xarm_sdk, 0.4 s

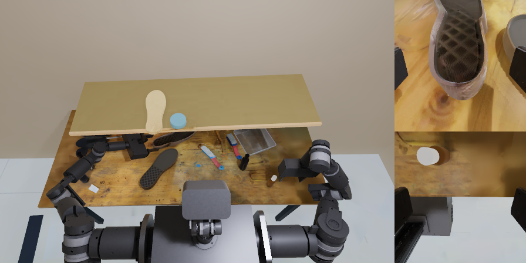R 292 -412 170, 0 2 -100, -2 -100 -2, 86. L 565 257 44, 40 -75 -53, -90 -43 -7, 85. Camera -117 23 1190, 55 -1 -83, -1 -100 0
right.set_servo_cartesian([292.3, -411.6, 170.1, -178.6, 0.0, -0.9])
right.set_gripper_position(850)
left.set_servo_cartesian([565.0, 256.6, 44.3, -172.9, -57.7, -70.2])
left.set_gripper_position(839)

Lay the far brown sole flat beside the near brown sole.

right.set_servo_cartesian([292.5, -411.7, 170.4, -178.6, -0.1, -1.0])
left.set_servo_cartesian([577.7, 230.5, 28.1, -172.0, -57.9, -70.0])
left.set_gripper_position(848)
